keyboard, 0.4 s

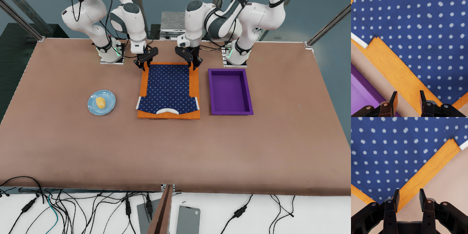R -199 765 609, -1 99 -12, -73 -9 -68, 40. L 110 750 602, 6 99 -14, -70 14 70, 40. Camera 932, 0 95 32, 100 0 0

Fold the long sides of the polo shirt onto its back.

R> d3 f6 s47 i1 e16 j2 L> a8 f11 s47 q16 l1 x1
